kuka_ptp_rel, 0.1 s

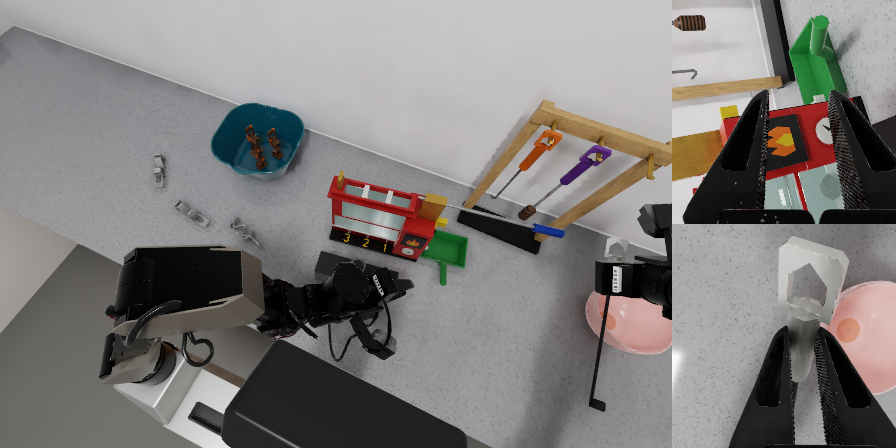R joints -1 109 -109 49 -2 -23, 455 -345 233, 51 -2 -86, 33 -92 21, 16. L joints -56 117 -46 -53 9 83, 311 -53 132, 61 -69 -39, -35 21 -91, 31. Camera 128 4 727, 38 18 -91, 42 -91 0

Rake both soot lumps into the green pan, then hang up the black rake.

R: PTP_REL {A1 -0.78, A2 0.27, A3 -0.21, A4 -0.12, A5 1.80, A6 3.41}
R: GRIP(0.0)
L: GRIP(30.4)
